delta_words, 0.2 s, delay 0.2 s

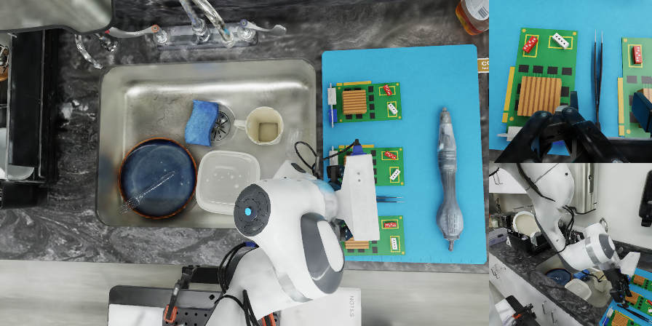R 123 801 -14, 53 84 3, 6 0 -100, 58. Camera 865, -13 99 8, 99 13 0

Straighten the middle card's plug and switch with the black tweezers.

R right 13 up 11 near 2 cw 1 tipright 2 close 1
